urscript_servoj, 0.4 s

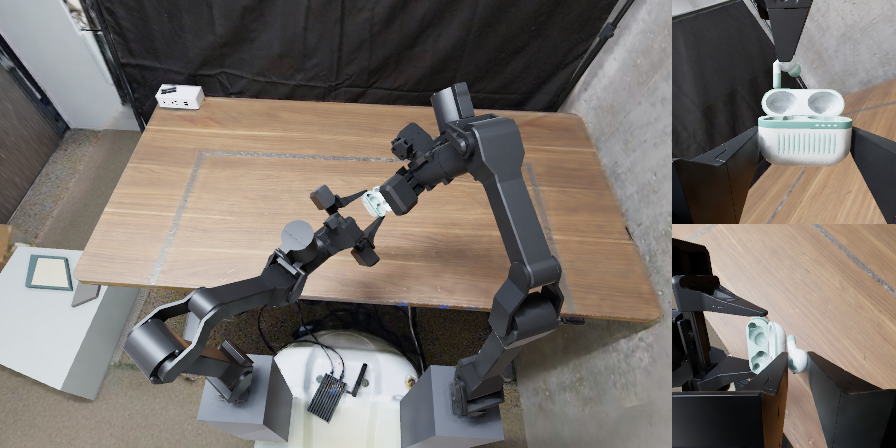R joints 19 97 119 -83 -21 -26, 328 -71 319, 31 49 -82, 79 -61 -7, 11. L joints -38 78 32 53 8 35, 316 -22 261, 70 -71 11, -53 -62 -58, 56. Camera -155 21 898, 55 3 -83, 6 -100 0
servoj([0.3375, 1.7005, 2.0754, -1.4446, -0.3647, -0.4584]) # right
rq_move(222) # right
servoj([-0.6619, 1.3646, 0.5561, 0.9238, 0.1345, 0.6157]) # left
rq_move(89) # left

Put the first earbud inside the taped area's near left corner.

servoj([0.3279, 1.7088, 1.9921, -1.3557, -0.3651, -0.4747]) # right
rq_move(235) # right
rq_move(120) # left
